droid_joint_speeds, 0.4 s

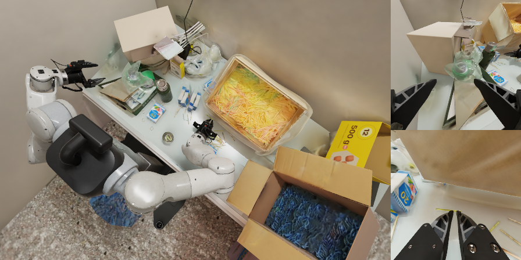R joints -23 -50 -46 -93 93 -36 -44, 439 -182 21, 82 11 -56, 12 -99 0, 10. L joints 130 -76 -150 -122 -8 29 -71, 252 406 232, 75 -31 -58, -37 -93 0, 82. Camera 153 -295 1231, 16 12 -98, 60 -80 0

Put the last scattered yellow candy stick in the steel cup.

[-0.22, -0.12, 0.18, 0.37, -0.05, -0.07, 0.13, 0.87, 0.00, 0.00, 0.00, 0.00, 0.00, 0.00, 0.00, 0.00]
